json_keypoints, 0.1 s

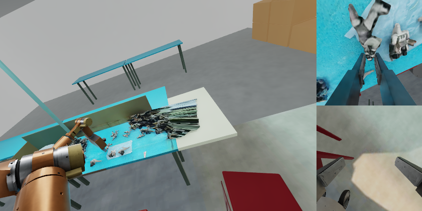R 575 -423 -230, 43 1 -90, 0 -100 -1, 84. L 369 920 46, 0 0 -100, 5 -100 0, 13. Base. Head 43 41. Camera 286 28 698, 52 67 -54, 60 -73 -33
{"right": {"points": [523.0, -424.1, -122.0, 574.9, -370.6, -229.3, 575.2, -474.4, -230.8]}, "left": {"points": [368.8, 919.8, 166.2, 369.8, 904.0, 46.1, 368.1, 936.7, 46.3]}, "base": [0.0, 0.0, 0.000], "head": [0.751, 0.721]}

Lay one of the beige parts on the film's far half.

{"left": {"points": [371.0, 918.7, 163.0, 371.7, 904.4, 43.0, 370.3, 933.7, 43.1]}, "head": [0.749, 0.721]}
